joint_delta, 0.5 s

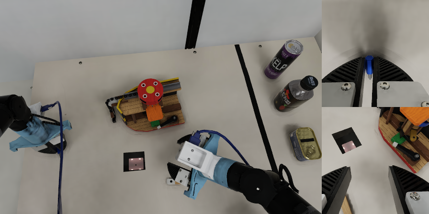R joints 24 65 -27 50 23 -77, 230 -96 101, 43 53 -73, 85 -52 12, 55. L joints -3 108 -69 -3 64 -17, 309 267 15, -15 -5 -99, 29 -96 1, 11. Camera 121 -39 710, 38 -4 -92, -11 -99 0

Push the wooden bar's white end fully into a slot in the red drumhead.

R451537499439643395489 L500501499500501500489
